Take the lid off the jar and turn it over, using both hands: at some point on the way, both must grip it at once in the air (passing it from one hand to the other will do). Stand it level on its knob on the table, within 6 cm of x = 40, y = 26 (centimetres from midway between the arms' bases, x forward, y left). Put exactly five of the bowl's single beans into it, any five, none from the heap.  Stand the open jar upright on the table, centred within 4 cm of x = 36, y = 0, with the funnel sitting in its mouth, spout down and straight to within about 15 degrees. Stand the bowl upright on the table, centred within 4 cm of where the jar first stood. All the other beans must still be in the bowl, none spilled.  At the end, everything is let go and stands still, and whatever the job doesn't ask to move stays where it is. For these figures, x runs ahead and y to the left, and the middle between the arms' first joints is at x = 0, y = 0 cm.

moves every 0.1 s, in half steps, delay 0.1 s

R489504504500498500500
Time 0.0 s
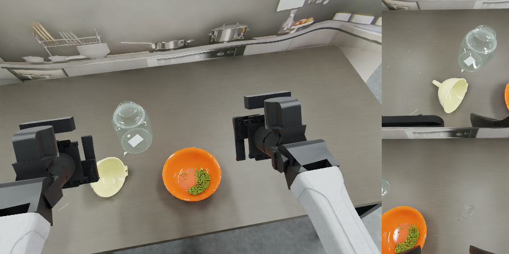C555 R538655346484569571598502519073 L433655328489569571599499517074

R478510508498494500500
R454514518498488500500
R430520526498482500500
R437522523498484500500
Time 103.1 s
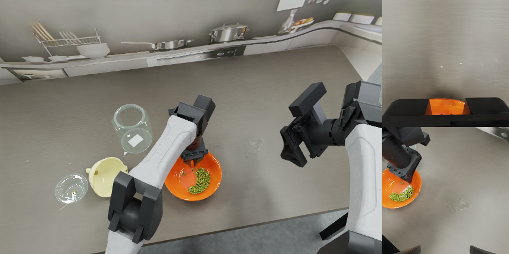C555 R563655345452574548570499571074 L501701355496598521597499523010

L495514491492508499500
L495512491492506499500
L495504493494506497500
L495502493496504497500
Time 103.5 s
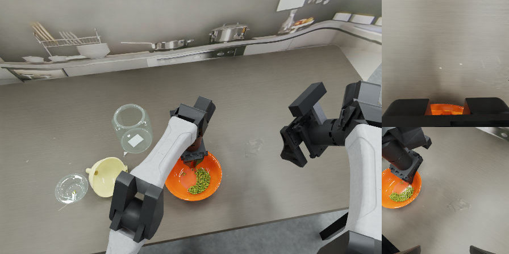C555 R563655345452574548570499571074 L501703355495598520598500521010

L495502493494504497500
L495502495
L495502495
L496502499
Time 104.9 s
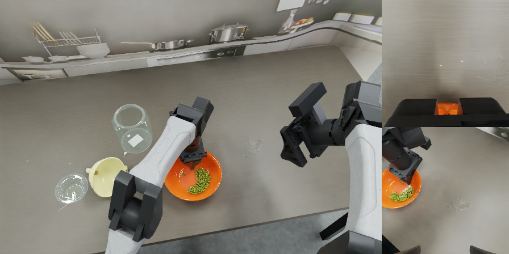C555 R563655345452574548570499571074 L500703354497599517598499519002

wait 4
L502484502504500499498
L502470502507500497498
L504446503513500498498
L503424505517500497498
L502412500518500501498
L498402498522500504498
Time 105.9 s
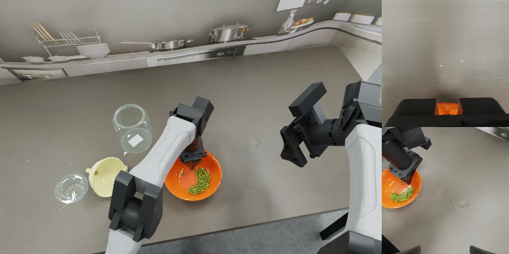C555 R563655345452574548570499571074 L500703354497598517598500519002

L500410502520500502498
L504424503518500499498
L506440499514500498498
L506448499512500500498
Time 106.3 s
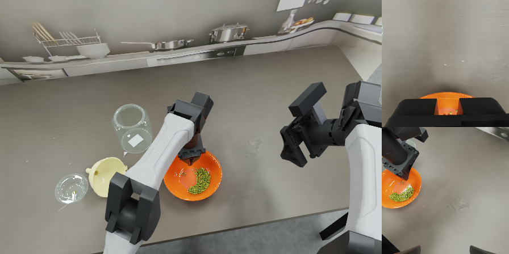C555 R563655345452574548570499571074 L498697355495598521598501520002

L507450497513500498498
L509448497513502498498
L508452499511500498498
L506462503509500497498
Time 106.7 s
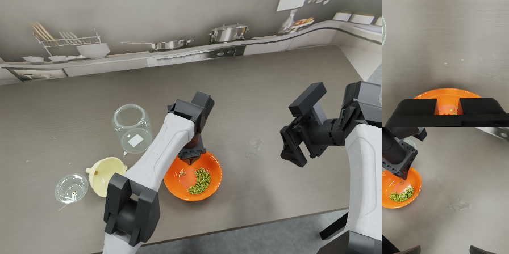C555 R563655345452574548570499571074 L499695354495597523598501519002

L502480502
L500492502
L500496502
L502496502
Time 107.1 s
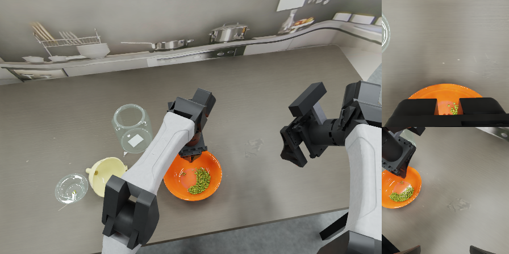C555 R563655345452574548570499571074 L499691354495597525598500519002

L502496502
L502496502
hold
hold
hold
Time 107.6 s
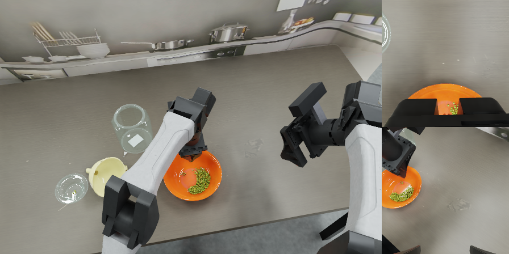C555 R563655345452574548570499571074 L499691354495596526598499519002

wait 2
L500504500
L500504500
L501486506504500499498
L504470513509500495498
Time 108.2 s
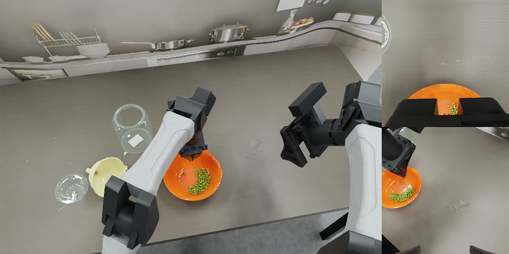C555 R563655345452574548570499571074 L499690355496596526598499519002

L493450505509500495498
L481436491507500497498
L462428483
L446426486505500497498
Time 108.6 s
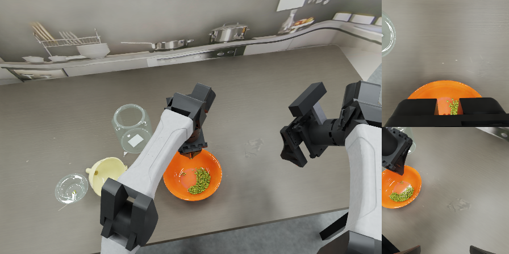C555 R563655345452574548570499571074 L499684354497596529598497519002

L423446478496498501498
L408474470487500504498
L413496466483502505498
L417500465483506503498
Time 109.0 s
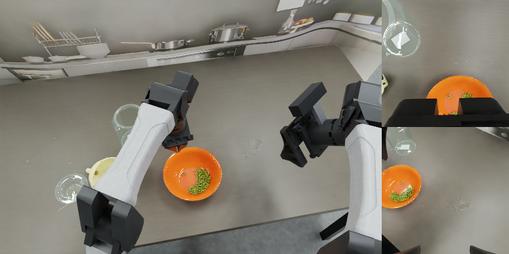C555 R563655345452574548570499571074 L488673352496595530597497523002

L418494467486508502498
L420488468488508500498
L416484471490508498498
L413486473490508498498
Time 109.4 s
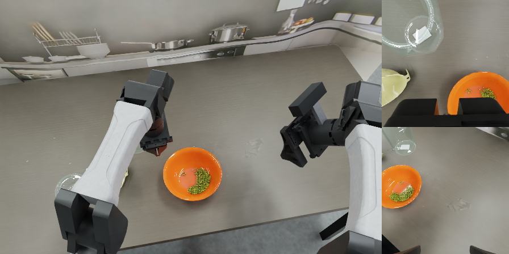C555 R563655345452574548570499571074 L475671348494597525597500523002

L419492474492508499498
L419498474492508499498
L419500474490508498498
L423500476492508497498
